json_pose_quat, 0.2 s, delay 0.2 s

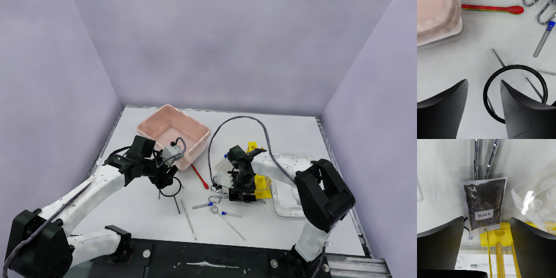R 249 -136 28, -1 10 -99, 100 8 0, 69. L 250 177 121, 41 -49 -77, -77 -64 0, 49. Camera -130 -2 835, 63 4 -78, 7 -100 0
{"right": {"position": [0.249, -0.136, 0.028], "rotation": [0.037, -0.678, -0.733, -0.035], "gripper": 0.069}, "left": {"position": [0.250, 0.177, 0.121], "rotation": [0.143, 0.852, -0.400, 0.307], "gripper": 0.049}}

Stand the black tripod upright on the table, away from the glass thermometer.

{"right": {"position": [0.243, -0.137, 0.013], "rotation": [0.042, -0.676, -0.735, -0.023]}, "left": {"position": [0.248, 0.178, 0.115], "rotation": [0.142, 0.856, -0.395, 0.300], "gripper": 0.000}}
